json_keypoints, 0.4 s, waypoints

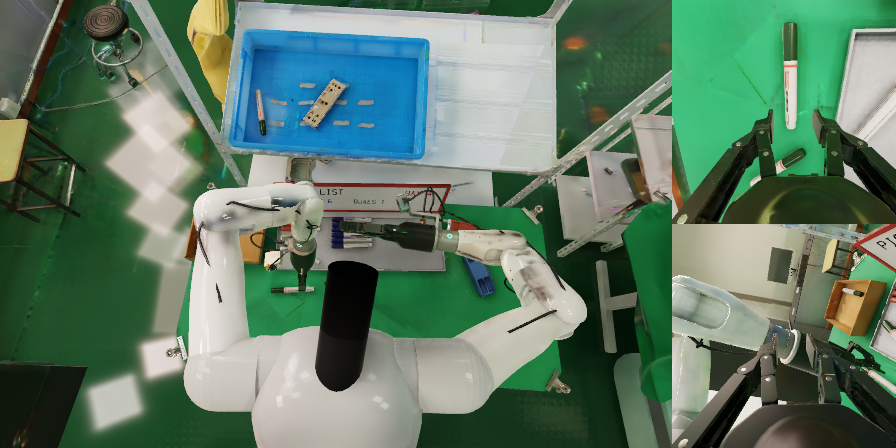R 357 -20 306, 17 98 -8, 20 -11 -97, 33. L 251 109 57, -26 8 -96, 96 5 -26, 46. Camera 32 10 1247, 33 -1 -94, 1 -100 1
{"right": {"points": [336.6, -137.8, 314.9, 351.5, -16.9, 331.6, 362.1, -22.8, 279.6]}, "left": {"points": [282.1, 99.6, 172.7, 282.4, 110.6, 48.8, 219.1, 107.3, 65.8]}}

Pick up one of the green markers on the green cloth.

{"right": {"points": [329.1, -133.6, 324.3, 357.5, -17.0, 351.2, 357.5, -17.0, 297.6]}, "left": {"points": [281.7, 100.3, 172.4, 282.1, 111.3, 48.4, 218.6, 108.0, 65.4]}}
